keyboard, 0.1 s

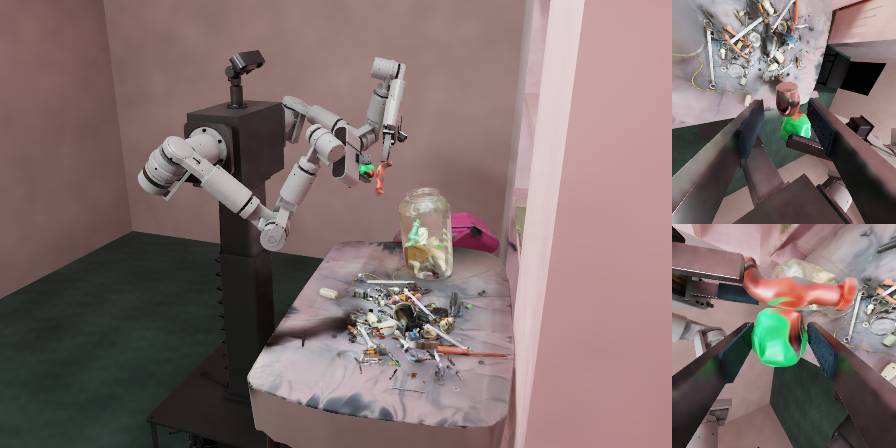R 97 485 1810, 48 52 71, -5 82 -57, 52. L 154 460 1842, -19 82 -54, -9 -56 -82, 44. Camera 919, 0 34 94, 100 0 0

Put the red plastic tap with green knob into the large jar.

R> r3 w3 x11 L> x1
